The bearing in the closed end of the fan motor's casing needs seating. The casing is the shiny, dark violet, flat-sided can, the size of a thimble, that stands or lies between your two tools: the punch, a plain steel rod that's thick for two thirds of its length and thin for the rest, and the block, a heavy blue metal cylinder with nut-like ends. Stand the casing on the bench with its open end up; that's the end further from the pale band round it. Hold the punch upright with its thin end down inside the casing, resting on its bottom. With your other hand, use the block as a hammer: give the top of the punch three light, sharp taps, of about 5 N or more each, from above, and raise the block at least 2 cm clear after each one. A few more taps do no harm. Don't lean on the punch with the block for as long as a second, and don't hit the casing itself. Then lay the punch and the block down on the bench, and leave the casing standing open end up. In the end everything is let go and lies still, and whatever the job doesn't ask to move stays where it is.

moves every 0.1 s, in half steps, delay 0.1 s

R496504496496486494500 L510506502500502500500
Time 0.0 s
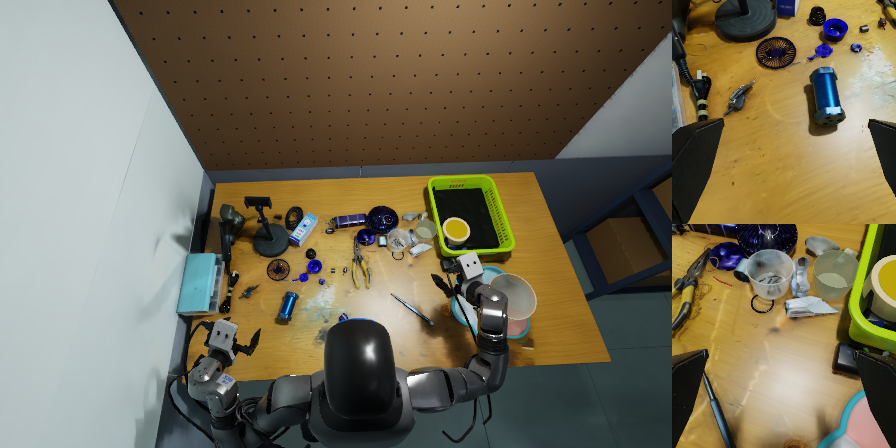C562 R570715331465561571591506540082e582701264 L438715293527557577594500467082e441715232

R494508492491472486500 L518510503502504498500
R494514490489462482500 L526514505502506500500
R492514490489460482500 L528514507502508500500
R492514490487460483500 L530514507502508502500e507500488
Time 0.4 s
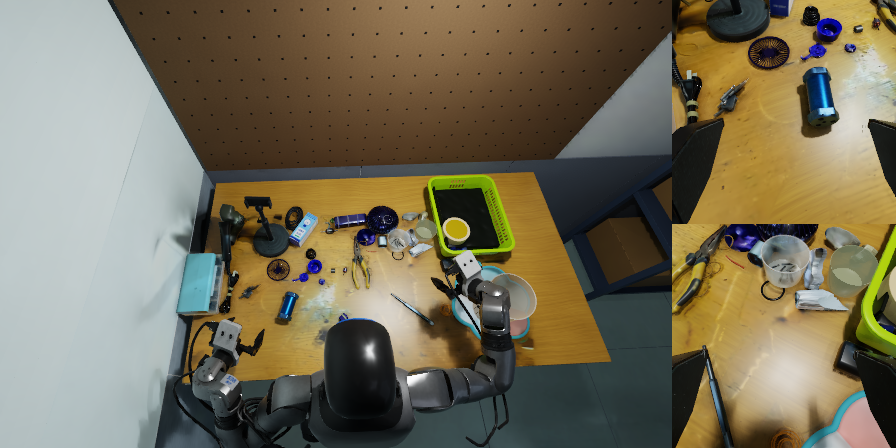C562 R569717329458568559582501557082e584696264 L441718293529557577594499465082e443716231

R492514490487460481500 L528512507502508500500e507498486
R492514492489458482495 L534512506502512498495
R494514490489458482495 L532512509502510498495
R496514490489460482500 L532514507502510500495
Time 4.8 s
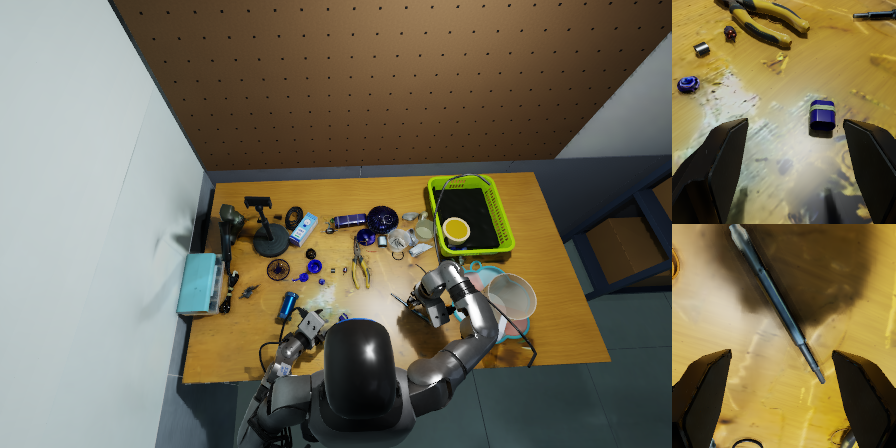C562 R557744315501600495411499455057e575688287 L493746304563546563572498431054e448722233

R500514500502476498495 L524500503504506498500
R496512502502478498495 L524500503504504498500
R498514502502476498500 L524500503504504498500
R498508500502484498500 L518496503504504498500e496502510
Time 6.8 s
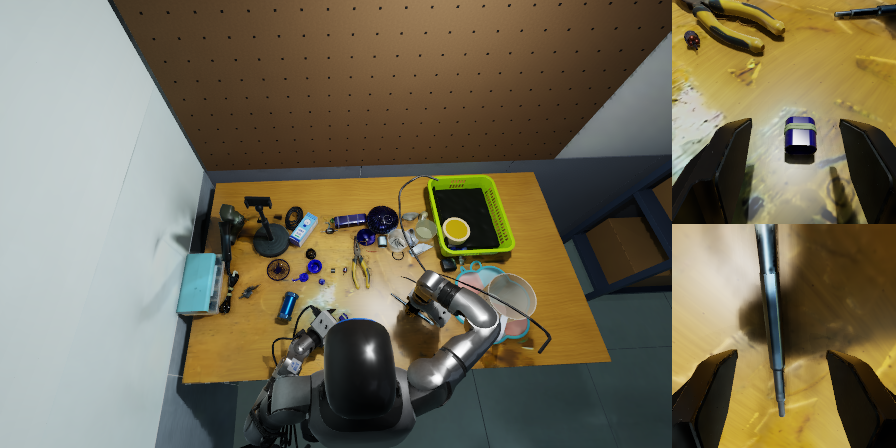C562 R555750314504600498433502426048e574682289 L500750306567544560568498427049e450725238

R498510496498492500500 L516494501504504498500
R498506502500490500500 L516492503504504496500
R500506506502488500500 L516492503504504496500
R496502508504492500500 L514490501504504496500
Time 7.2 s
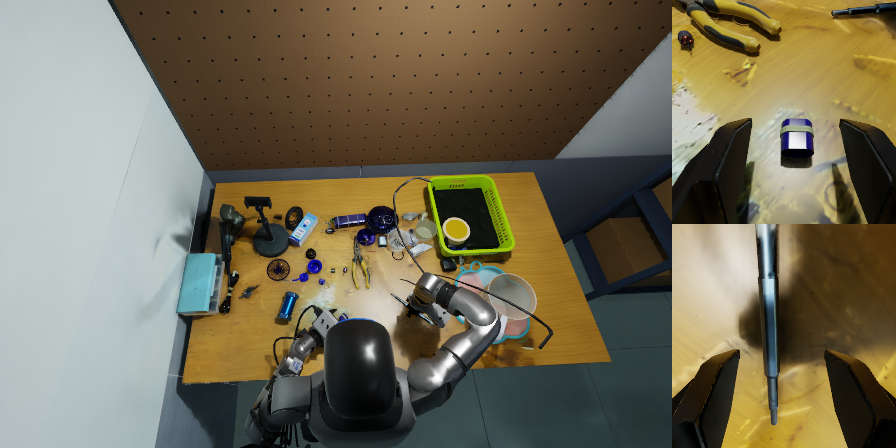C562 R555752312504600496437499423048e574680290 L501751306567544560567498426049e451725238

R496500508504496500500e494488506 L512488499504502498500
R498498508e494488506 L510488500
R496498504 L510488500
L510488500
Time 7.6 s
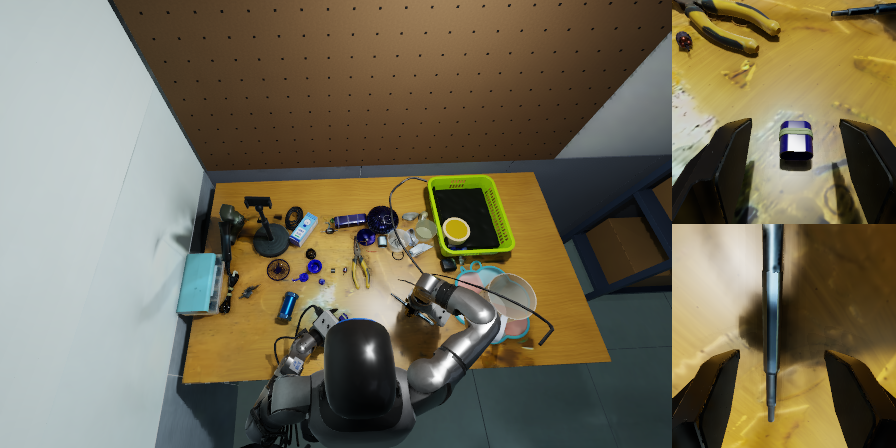C562 R555752313504600497439500421048e573680290 L502751306567544560567498426049e451725239

R498498506 L508490500
R498498506 L504494502
R498498504 L502496502
hold
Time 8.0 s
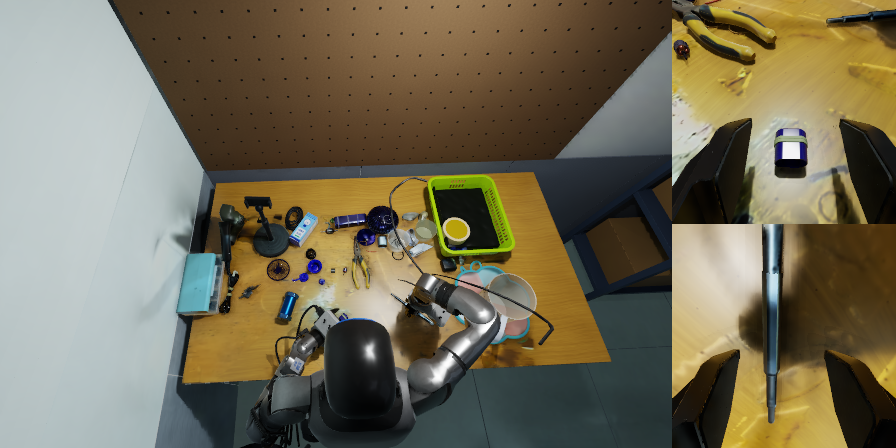C562 R554752313504600497439500421048e573679290 L503750306568542560567498425049e451725239

hold
hold
hold
R506504504500500500495 L500510500500500500493
R510510508500502500495 L500520502500500500493
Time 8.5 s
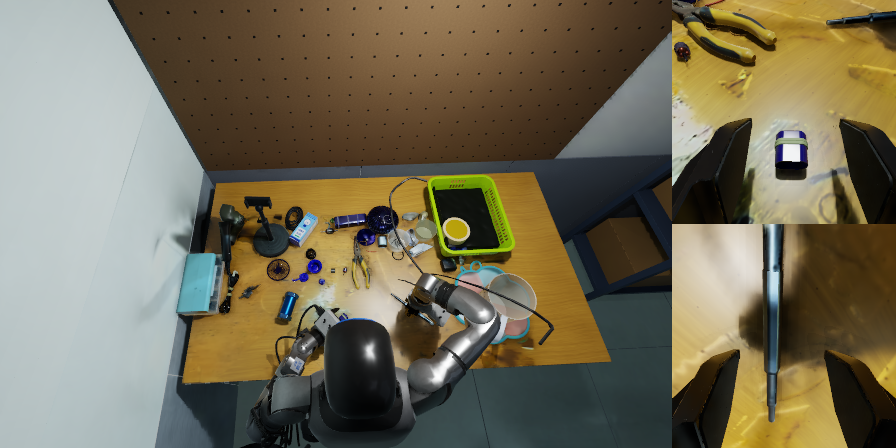C562 R555752313503600497438500421044e573680290 L503750306568542560567498425045e451726239

R510516508500500498491 L498528504500500500490
R508522504500500498493 L498530504500500500493
R506526498500500498494 L500530502502500500495
R506526498e490500510 L500530500
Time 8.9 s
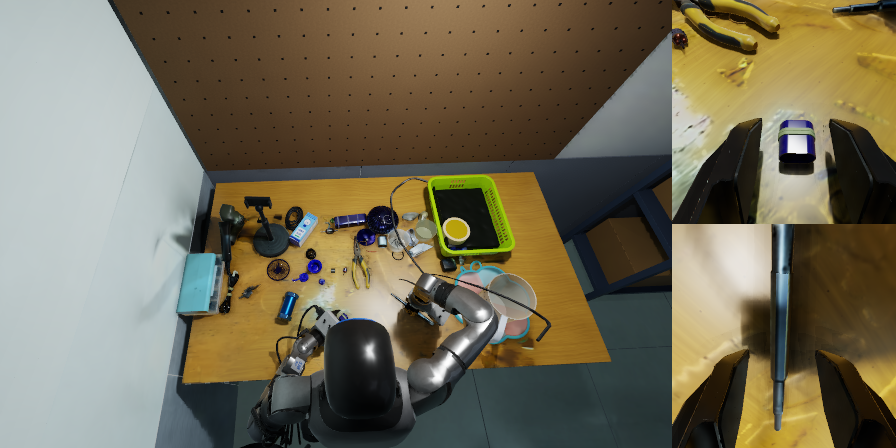C562 R555755314503600497438500421036e572680291 L503755307567542561567499426037e452726239

R504522500500500500491e488494511 L500522500
R504516498500502500492 L500512500
R506514494498502498469 L500506500500500500463
R504506498500500498473 L500502500500500500463
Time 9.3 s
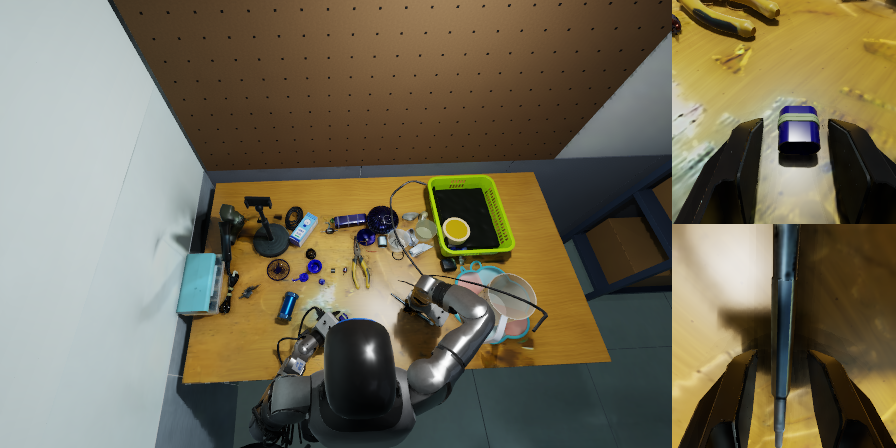C562 R555758314504600498438500421014e571680292 L503757307567542561567499426022e453726239

R504504496498500500487 L500502498500500500478
R504504496498500500489 L500502498500500500479
R504504496498500498489 L500502498500500500479
R506504496498500498489
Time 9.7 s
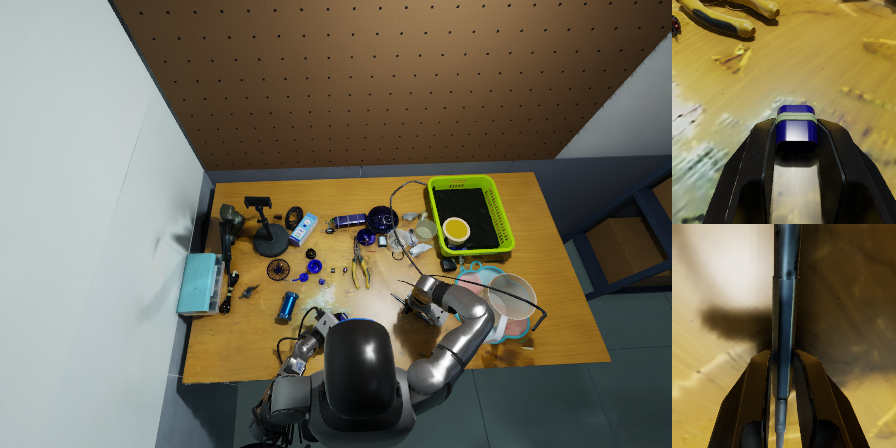C562 R555758315503600498438500421012e571681292 L503757307567542561567499426021e453726239

R504504496
R502504496
R502494496 L500492500496504506490
R502484496 L500482500492506510490
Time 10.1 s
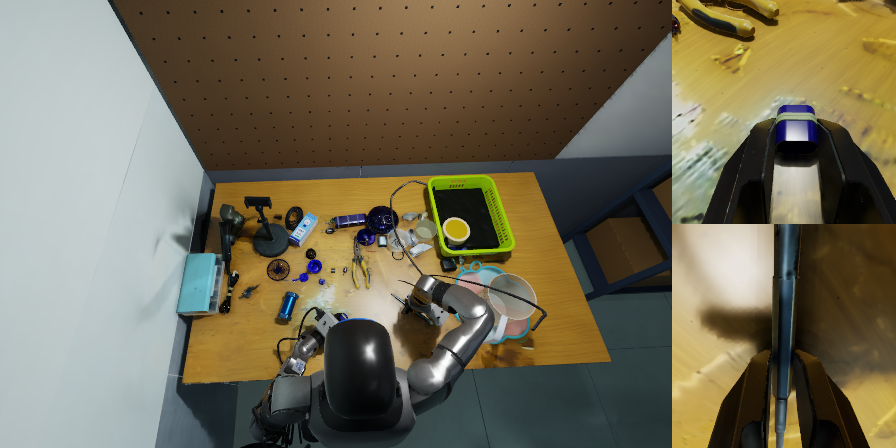C562 R555758315503600497438500422012e571680292 L503757307567543560567499426021e452726240

R498480494500514500490 L496478502487512521490
R496480498500530500490 L494484504483516527490
R488480499500540502490e500490500 L490490504481518531490
R486482499498544502490 L490496500477518531490
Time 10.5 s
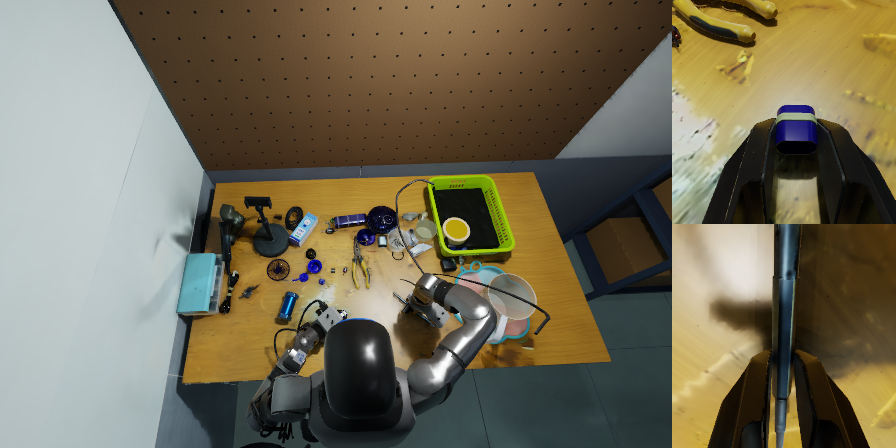C562 R555755314504600497429501430012e572679292 L502754308565556551560505420021e450726248

R488482499500544502490 L488498501475518533490
R492484496498544502490 L488500501475518533490
R486482499500544504490 L486502499475518533490
R486484499500544504490 L484502499475518533490
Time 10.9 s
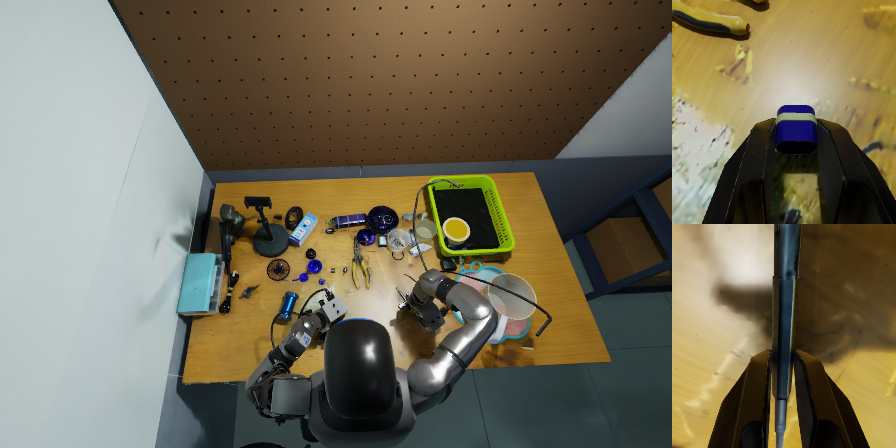C562 R555752313504600496413501451012e572678291 L500752310557574536548505413021e448724262

R484484499500544504490 L484502499479514529490
R484484501500544504490 L484504499481510525490
R484484501500544504490 L486504501485508521490
R486484501500544504490 L488502505487508519490
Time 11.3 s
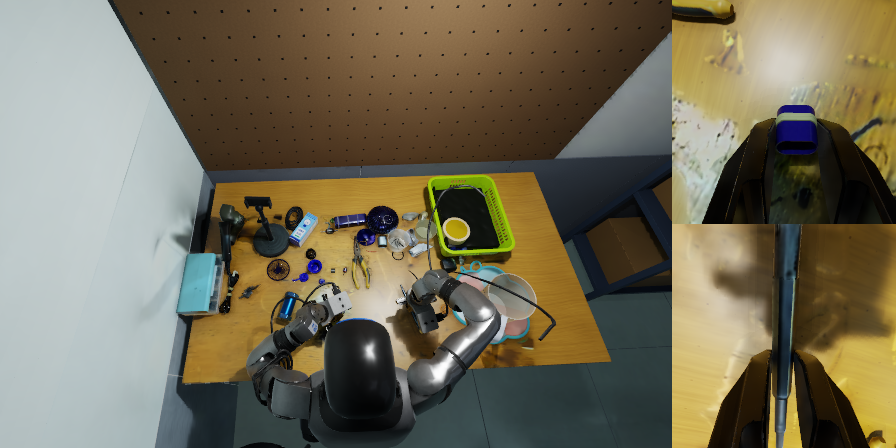C562 R553750313502600495403501475012e573677290 L499752309548585523539503408021e449720274

R486484501500544504490 L488500507489508519490
R482484501500544504490 L486498507489508519490
R482484501496544504490 L486500509489508523490
R484484499492542506490 L486500509491510526490
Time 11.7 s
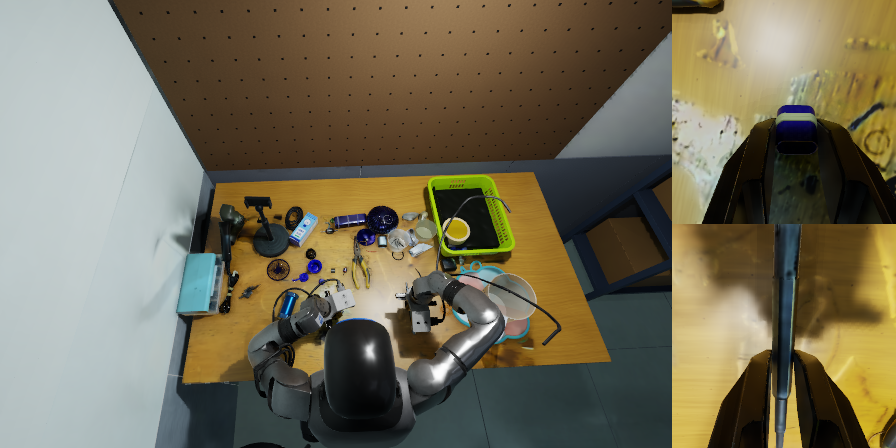C562 R552748313500600494400500501012e574676289 L498752310539591514531502405021e451715281

R484484501492542508490 L488500509491512532490
R484484501492542508490 L490500506494516536490
R484484503492542506490 L488502507494516538490
R484486501490540506490 L486504507494514538490
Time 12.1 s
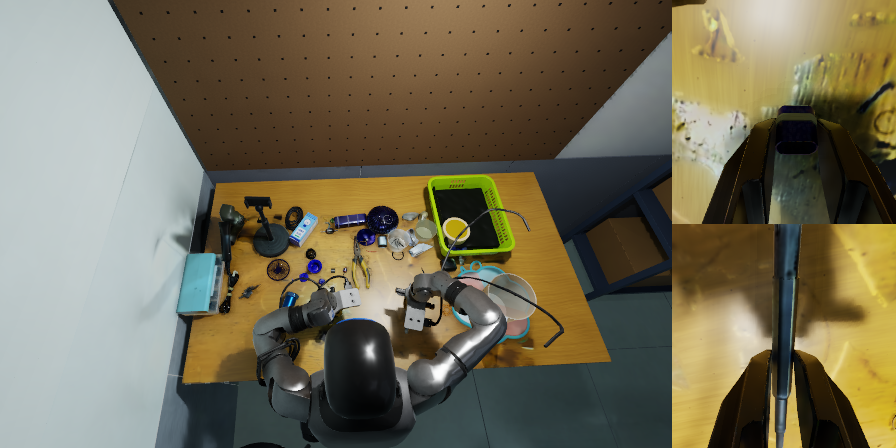C562 R550746312496599489403499526012e575676288 L496753310520598508519504402021e455708289

R488488501494528506490 L488502507497508526490
R488488503496526506490 L488500509497506522490
R488488503496528506490 L492498510499506522490
R486488503494526506490 L495494512499506522490
